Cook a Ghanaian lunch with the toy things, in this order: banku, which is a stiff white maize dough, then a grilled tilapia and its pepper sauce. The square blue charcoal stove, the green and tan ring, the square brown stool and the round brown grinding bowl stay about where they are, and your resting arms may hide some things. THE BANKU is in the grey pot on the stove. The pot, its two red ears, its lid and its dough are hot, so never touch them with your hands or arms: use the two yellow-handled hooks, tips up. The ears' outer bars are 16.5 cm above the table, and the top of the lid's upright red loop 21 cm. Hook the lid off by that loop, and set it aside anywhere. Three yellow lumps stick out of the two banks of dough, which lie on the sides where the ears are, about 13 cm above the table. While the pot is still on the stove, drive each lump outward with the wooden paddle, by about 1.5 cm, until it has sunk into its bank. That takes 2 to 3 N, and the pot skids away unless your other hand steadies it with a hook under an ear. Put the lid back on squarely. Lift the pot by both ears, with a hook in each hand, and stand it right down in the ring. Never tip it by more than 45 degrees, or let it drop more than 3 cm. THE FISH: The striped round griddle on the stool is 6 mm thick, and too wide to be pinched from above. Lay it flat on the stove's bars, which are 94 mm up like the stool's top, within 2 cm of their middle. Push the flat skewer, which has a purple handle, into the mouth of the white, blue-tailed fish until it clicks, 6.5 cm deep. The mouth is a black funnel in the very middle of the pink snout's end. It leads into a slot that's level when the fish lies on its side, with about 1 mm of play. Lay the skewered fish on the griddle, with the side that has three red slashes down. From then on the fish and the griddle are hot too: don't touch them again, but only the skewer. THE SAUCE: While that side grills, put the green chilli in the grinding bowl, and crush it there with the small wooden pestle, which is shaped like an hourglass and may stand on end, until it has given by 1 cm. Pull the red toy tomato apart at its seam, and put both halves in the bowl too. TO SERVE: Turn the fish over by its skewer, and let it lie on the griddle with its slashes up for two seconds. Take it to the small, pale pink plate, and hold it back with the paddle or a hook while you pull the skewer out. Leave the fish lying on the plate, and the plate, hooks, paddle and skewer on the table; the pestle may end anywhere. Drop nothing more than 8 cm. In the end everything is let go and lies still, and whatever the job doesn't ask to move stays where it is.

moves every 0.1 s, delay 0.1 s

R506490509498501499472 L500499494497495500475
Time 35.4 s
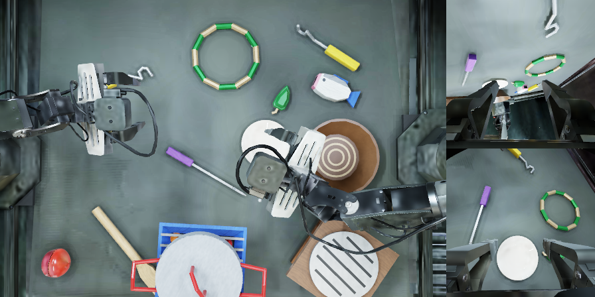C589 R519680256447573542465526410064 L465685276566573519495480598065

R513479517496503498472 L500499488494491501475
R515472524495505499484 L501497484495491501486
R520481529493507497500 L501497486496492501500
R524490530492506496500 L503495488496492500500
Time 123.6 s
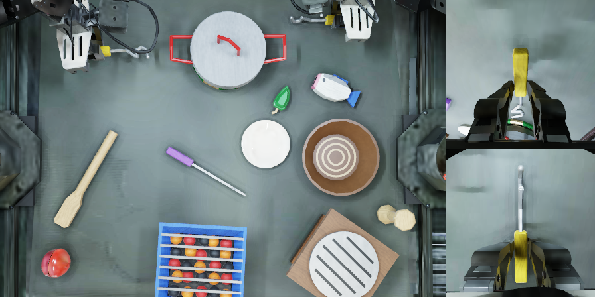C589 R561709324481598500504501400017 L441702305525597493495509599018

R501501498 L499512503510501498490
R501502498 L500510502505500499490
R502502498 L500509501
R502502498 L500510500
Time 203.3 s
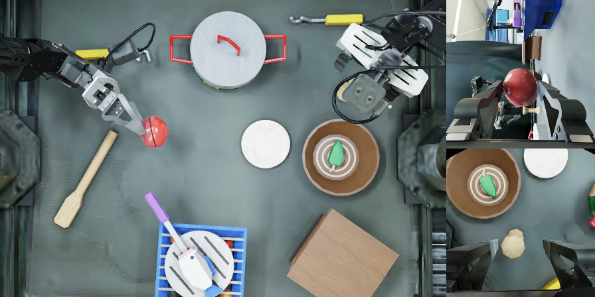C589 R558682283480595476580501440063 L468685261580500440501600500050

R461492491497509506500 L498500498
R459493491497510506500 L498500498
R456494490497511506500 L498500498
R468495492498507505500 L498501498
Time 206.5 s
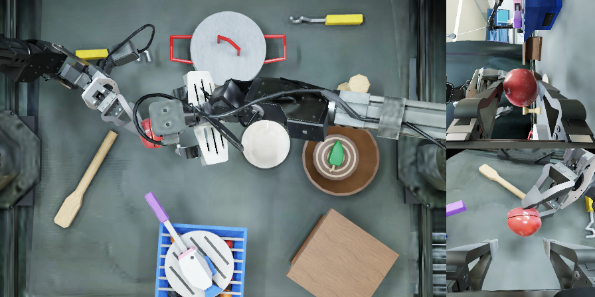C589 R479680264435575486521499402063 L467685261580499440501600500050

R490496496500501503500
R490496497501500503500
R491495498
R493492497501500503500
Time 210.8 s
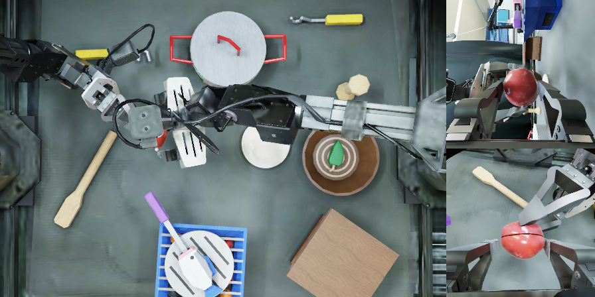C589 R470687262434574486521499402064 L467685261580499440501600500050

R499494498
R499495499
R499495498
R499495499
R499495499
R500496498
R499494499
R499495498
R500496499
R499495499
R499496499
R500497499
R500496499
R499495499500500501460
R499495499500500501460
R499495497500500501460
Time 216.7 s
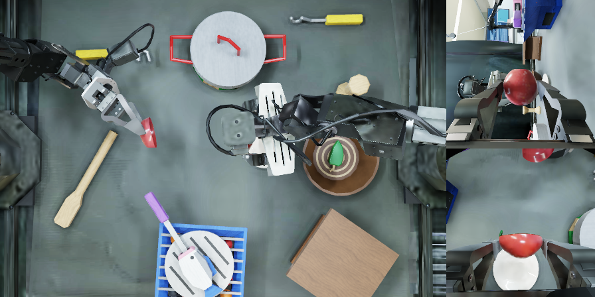C589 R514685260448585491514498401057 L467685261580499440501600500050

R534506495501501493490
R540507494501502492490
R547507492501502491490
R534507494501500493490
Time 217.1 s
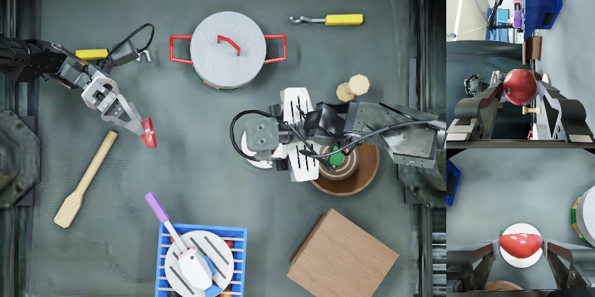C589 R523684258453588493512498401057 L467685261580499440501600500050

R534507495501500493490
R540508495501501491490
R547508493501502490490
R534508495500501492490
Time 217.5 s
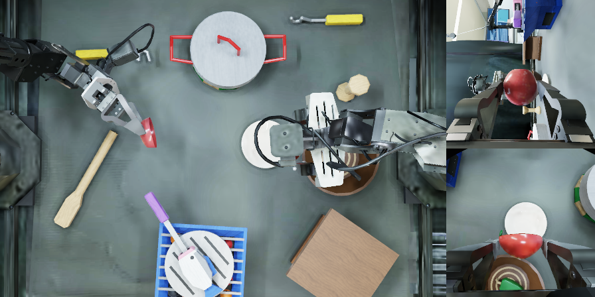C589 R537684256459591495510499400057 L467685261580499440501600500050

R535509495500501492490
R540510495501502490490
R546509494501502490490
R534509495501501492490
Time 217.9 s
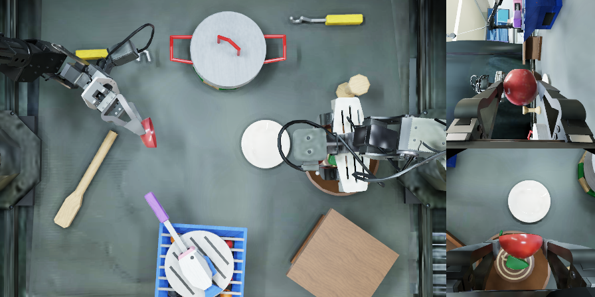C589 R548684255466594496507499400057 L467685261580499440501600500050

R535510496501501491490
R540510495501501490490
R547510494501502489490
R534509496501501492490
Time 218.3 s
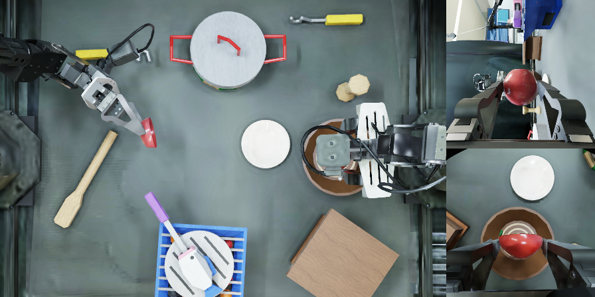C589 R560684253472596498505499400057 L467685261580499440501600500050

R531519496501501492490
R531528496501501492490
R529528497500501492490
R519529499500500493490
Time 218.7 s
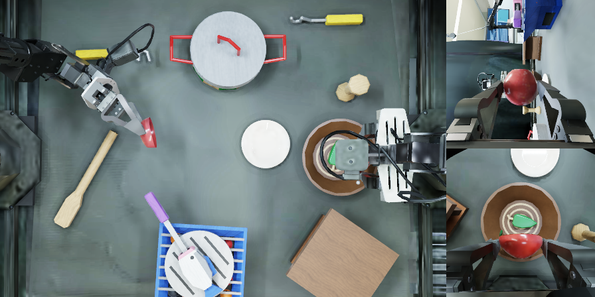C589 R568689252477597499504500400057 L467685261580499440501600500050

R512530500500500494490
R509529500500500494490
R509527500500500495490
R509524500500500495490
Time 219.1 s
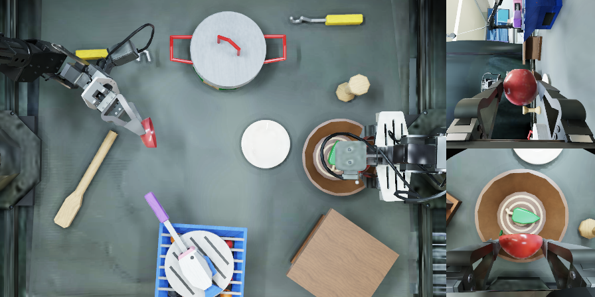C589 R569695252478598499503500400057 L467685261580499440501600500049

R509521500500500496490
R509519500500500495490
R508517501500500496490
R509517500500500496490
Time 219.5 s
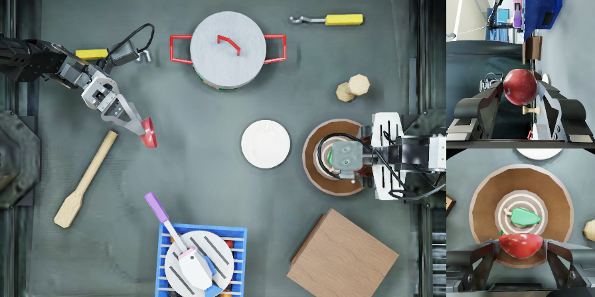C589 R569699252478598499503500400057 L467685261580499440501600500049

R509514500500500496490
R510511500500500495490
R508507500500500496490
R506505501501500496490
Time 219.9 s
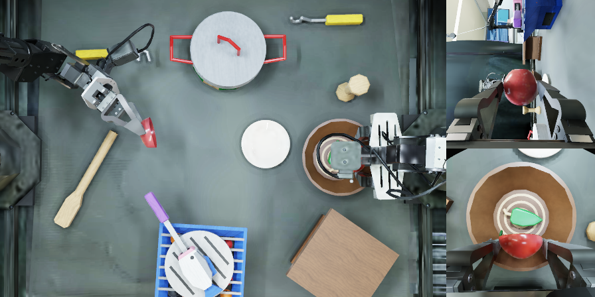C589 R569700252478598499503500400057 L467685261580499440501600500049

R506506501500500496490
R505506500500499497490
R505506501500500497490
R505506501500499497490
R505506501500500497490
R505506501501500497490
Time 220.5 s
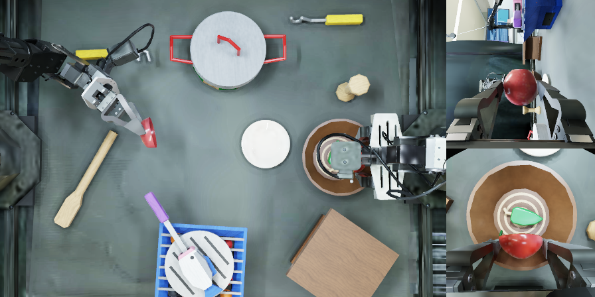C589 R569700252478598499503500400057 L467685261580499440501600500049

R506506501501500496490
R505506501500499497490
R506506500500499497490
R505505501500500497490
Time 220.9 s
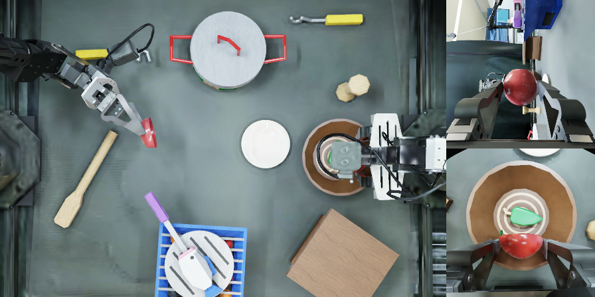C589 R569700252478598499503500400057 L467685261580499440501600500049

R506506501500500496490
R506506501500500496490
R505505501500500497490
R505505501500500497490
R505505501500500497514 L507500494502498509490
R505506501500500497508 L514499488503497517490
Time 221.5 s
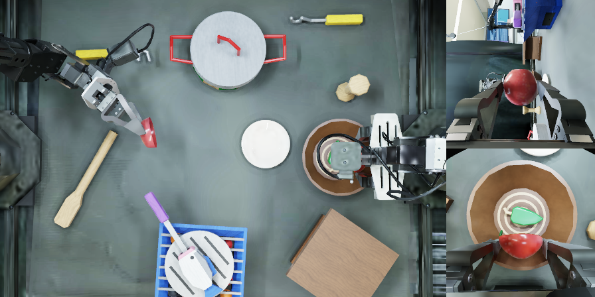C589 R569700251479598499503500400057 L468686261581502441497600499049

R505506501500500497507 L521496486505497520490
R505506501500500497500 L524494488506496519490
R505505501501499497500 L524495490506496519490
R505506501501500497500 L524494491505495519490
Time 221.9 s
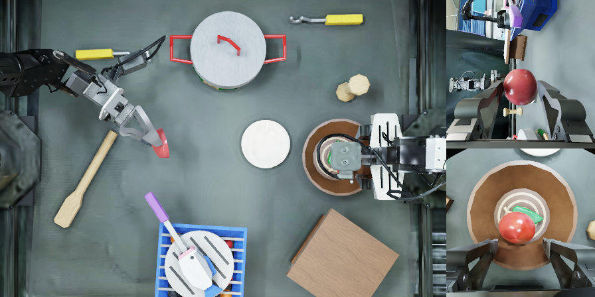C589 R569700251478598499503500400063 L474686255579526444469595501049

R505506502500500497500 L526494492504495518490
R505506501500500497500 L527493493504494517490
R506491501500499497500 L525493496503494513490
R506476501 L523493498502495509490
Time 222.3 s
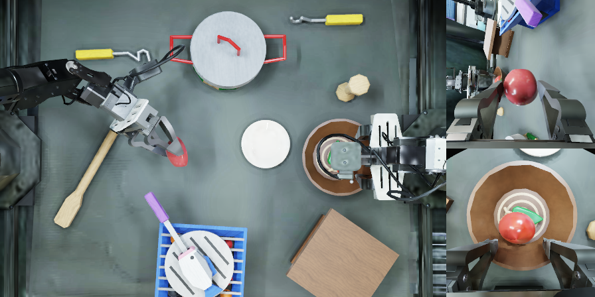C589 R569700251478598499503500400063 L481686251574544449449586499049

R506465501 L522492499501495508490
R505473502 L518492500501496505490
R504473506501500498475 L519493499500496505490
R504469509501501498475 L522495499498494506490
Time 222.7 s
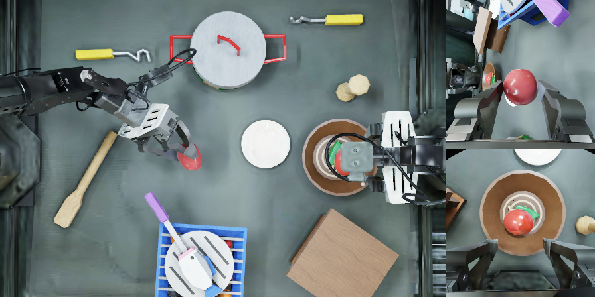C589 R570688251478598499504500400054 L487686250571553453438578494049

R503464511500501498485 L525496500498493508490
R503477509 L518498500499496505490
R501485519500501496500 L522498501498494505490
R499488529500500496500 L527497502496490507490
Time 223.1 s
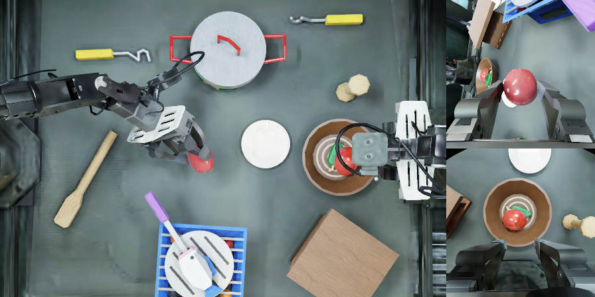C589 R570677254477597499503500400039 L492686249569557455432572487049

R498490529500501496500 L526496502496491506490
R497496532499502496500 L526496502497492504490
R496502536499500497500 L526496503496491504490
R496504542 L528495504495490504490
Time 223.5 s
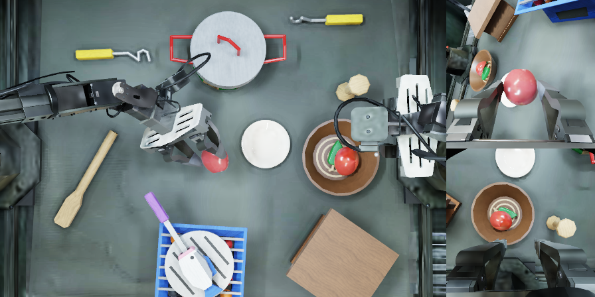C589 R569673264479598500504501400039 L498686249568561459427564474049

R497505532 L522495502496493502490
R496505531 L523495502496492503490
R495506534 L526495503496490504490
R496507541 L529494503495489504490
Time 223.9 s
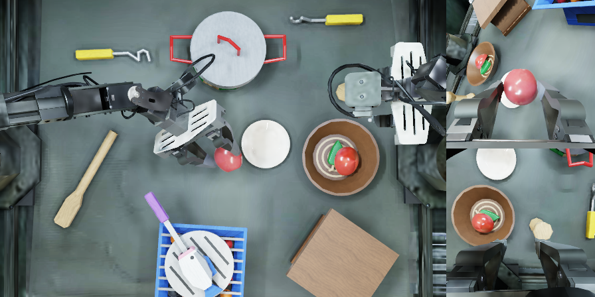C589 R566673278479598500504501400039 L506687249568563462427555460049

R498506530 L522494502497494501490
R498509529 L523493502497493502490
R497512533 L526493503495490503490
R498514539 L529493502495489504490
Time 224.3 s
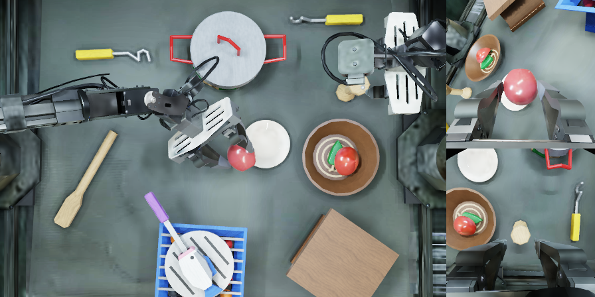C589 R565674288479598500504501400039 L511687250568564465428548450049

R498516540 L530494502495489504490
R497519539499501498500 L531493502494489504490
R497520537 L531492502495490504490
R498523536 L530492502495490504490
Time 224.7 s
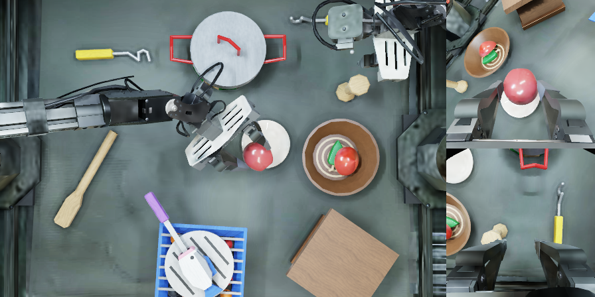C589 R563680303480598500503501400039 L521688250566568469433535434049

R499526535 L530491502495490504490
R499527534 L529491501494490504490
R499530532 L530491501495490503490
R499532531 L530491501495490503490
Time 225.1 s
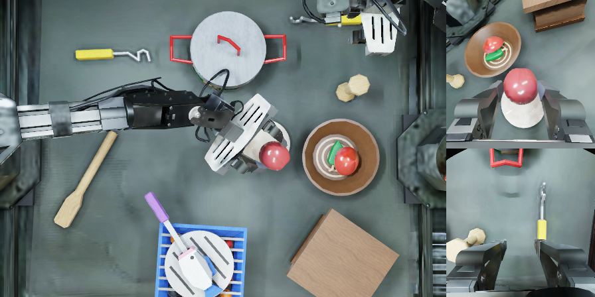C589 R561688315481598500503501400039 L529689250564571471440523423049

R499533530 L530489501495490503490
R501523520 L522489501497493501490
R503526513 L524488501497492501490
R502528510 L527488502495490502490
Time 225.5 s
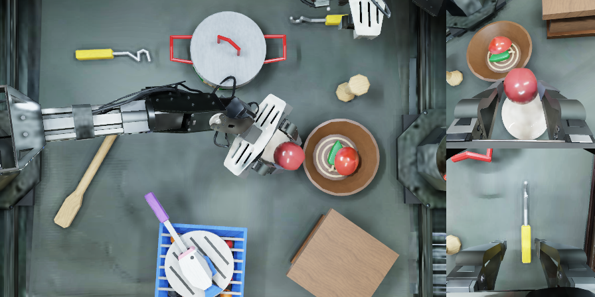C589 R560696322481598500503501400039 L535689250562574474448513415050

R503530509 L528487502495490503490
R505522505 L521487500498494501490
R506513501 L520486501498495500490
R505507499 L521486501497494500490
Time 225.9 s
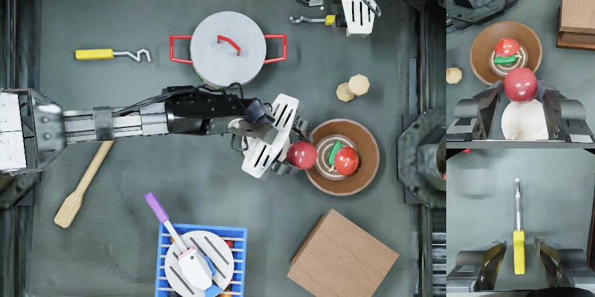C589 R559703325480598501503501400039 L542690251559577475456505410050

R505506498 L521486500497493500490
R505506498 L519485500497494499490
R505505498 L517485500498495499490
R505505498 L516484501498495498490
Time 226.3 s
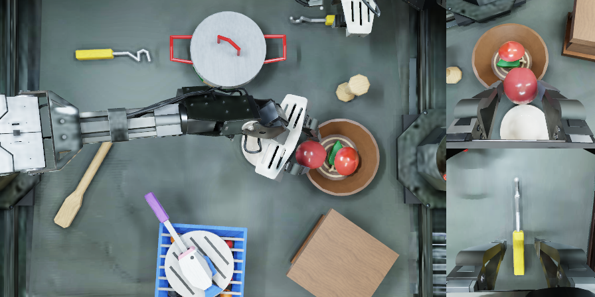C589 R559703325480598501503501400039 L546691251558578476463499407050

R505504496498499499500 L512484500499497497490
R504504495 L510483499500498497490
R504504495 L508483502500498496490
R505504495 L506484503500499496490
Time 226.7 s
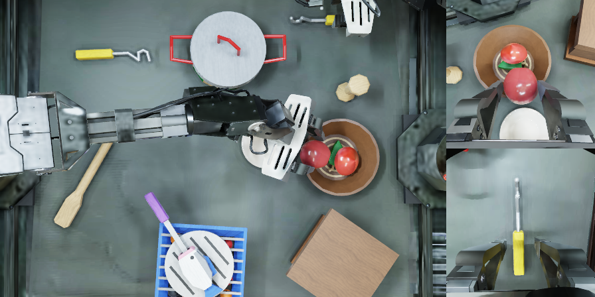C589 R559703325480598501503501400039 L547691251557579477465498406050

R504504496 L506484503500499496490
R505504495 L506483502500499496490
R504504496 L505484503500499496490
R504504496 L505484502500499496490
R504504496 L506484503500499496490
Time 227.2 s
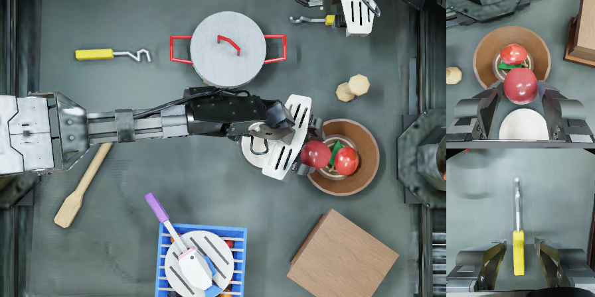C589 R559703325480598501503501400039 L547690251558578477465498406050

R504504496 L505484503500499496490
R504504496 L505484503500499496490
R504504496 L505484503501499497490
R504504496 L505484503501499497490
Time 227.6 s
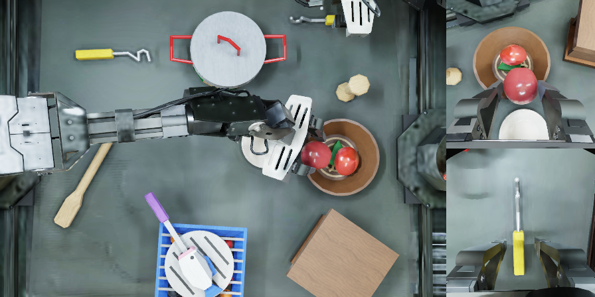C589 R559703325480598501503501400039 L547690251558578477465498406050

R504503496 L506484503500498496490
R504504496 L506483503500498496490
R504504496 L506483503500498496490
R504504496 L506482502500499496490
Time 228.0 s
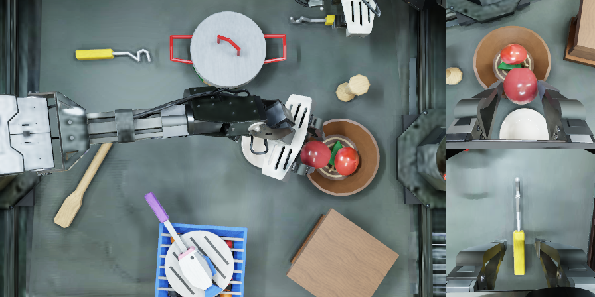C589 R559703325480598500503501400039 L547690251558578477465498406050

R504503497 L505484502500499496490
R504504497 L505484502500499496490
R506512496 L517493500500498495490
R509519494498500498500 L528503498501498494490
R510520493497501498500 L529504497501498494490
R509521494497501498500 L519509497500499496490
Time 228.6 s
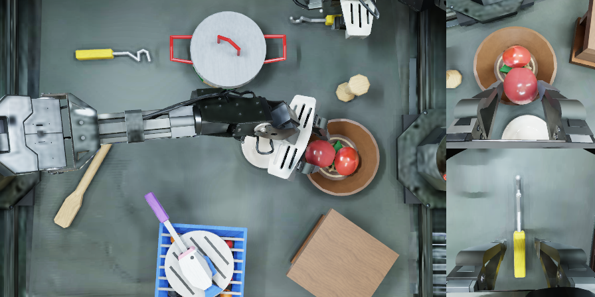C589 R560706324481598500503501400039 L552696251559578478466499406050

R507522495 L511513497
R506517495 L507505500500499497490
R506511495 L506494500500499497490
R503505496499500499500 L504493502
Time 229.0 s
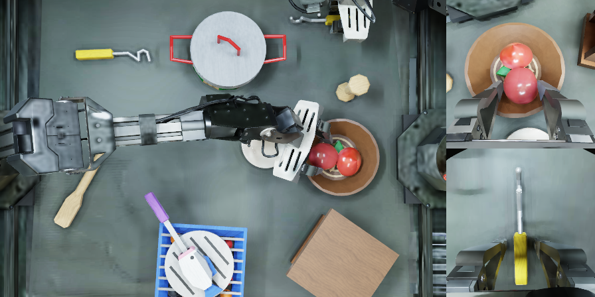C589 R560710324481598500503500400039 L554701250559577478466499406050

R501502498500499500500 L503493502
R501503497499499500462 L503493502500499499514
R502503497499499499462 L503493502500499499512
R503503496499499499477 L503493501500499498509
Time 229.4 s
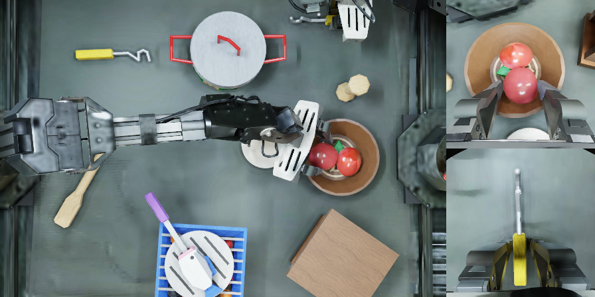C589 R560710325481598500503501400021 L554701250559577478466499406056

R503503497499499499484 L504492501
R502503498499500499484 L503492501
R502503498499500499484 L503491501
R502502498 L503491501
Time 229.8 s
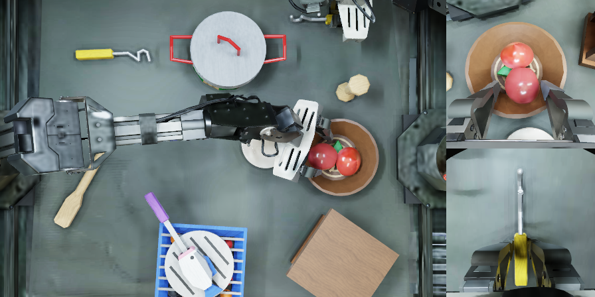C589 R560710325481598500503501400017 L554701251559577478467498406060

R503503497 L503491501
R502503496 L503492501
R502503496 L503491501
R502503497 L503491500
R502503497 L504490501
R503481498 L497467506
R505459500500500500490 L490444510501499497500
R504464501 L487432509499499497486
R502480502 L490426509497497495486
R503494502 L490431508496497496491
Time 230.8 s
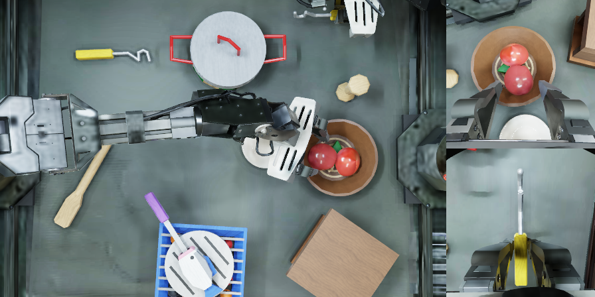C589 R560701324481598499504500400017 L549690251557578476466496406048

R503497502 L493444508496497496500
R502498501 L484453504491497497500
R501500500500501500490 L474457503486496498500
L478462504488496498500
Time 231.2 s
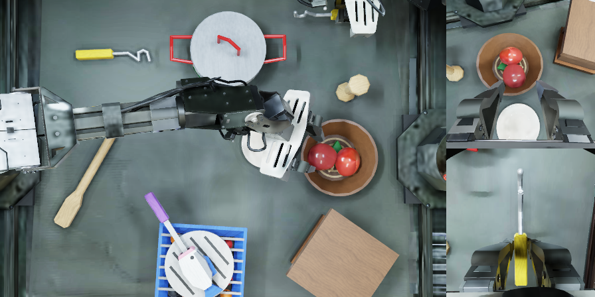C589 R560701324481598499504500400017 L544681251556577471467488406046

L475469503487496499500
L469476500484496500500
L475478501486496499500
L473479502485496499500
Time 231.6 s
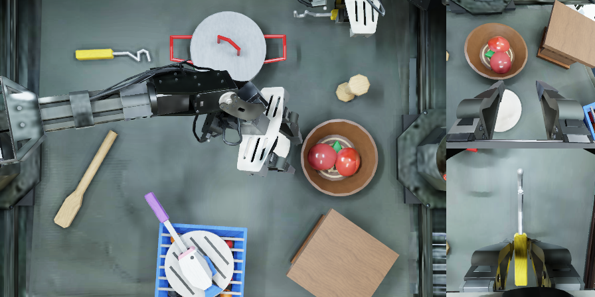C589 R560701324481598499504500400017 L532677249554573458471469409046

L468480499483496500500
L475480501485496500500
L474481501485496500500
L468483499483496501500
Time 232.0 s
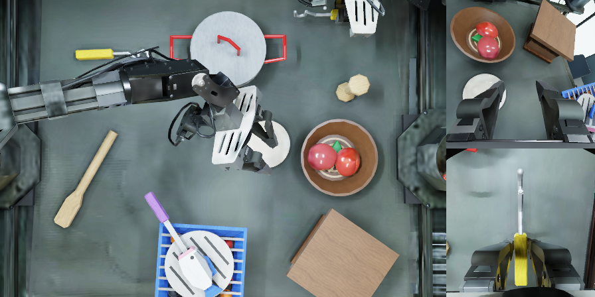C589 R560701324481598499504500400017 L521676248553566446474452416046

L474483501486496500500
L473484501485496501500
L468485500482496502500
L474485500486496501500
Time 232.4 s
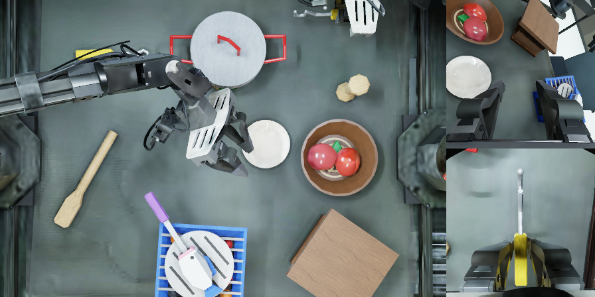C589 R560700324481598500504500400017 L510674246551556435478436427046

L473487501485496501500
L469488499483496502500
L475490500485496501500
L473491501485496502500
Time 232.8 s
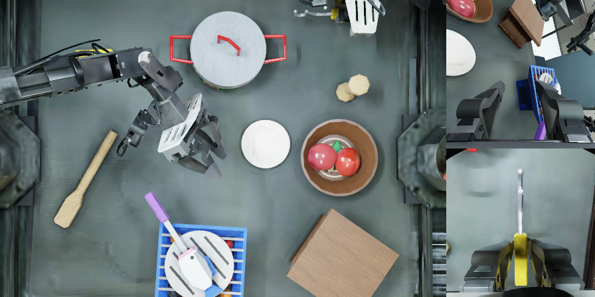C589 R560700324481598500503500400017 L499673245552545427483422439046

L468493499483496503500
L474492501486496502500
L473494501485496502500
L468496500483496503500
